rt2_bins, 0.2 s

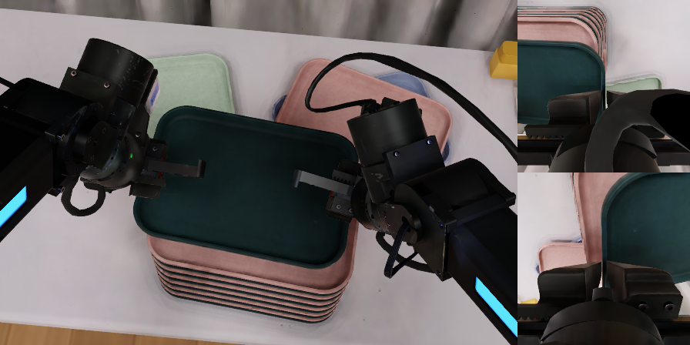R 322 -121 191, 45 13 -89, 18 96 23, 5. L 344 111 190, 30 -17 -94, 18 98 -12, 6. Camera 0 1 898, 44 -2 -90, 1 -100 3

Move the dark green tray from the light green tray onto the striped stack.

0 118 121 119 128 128 128 255 118 121 119 128 128 128 255
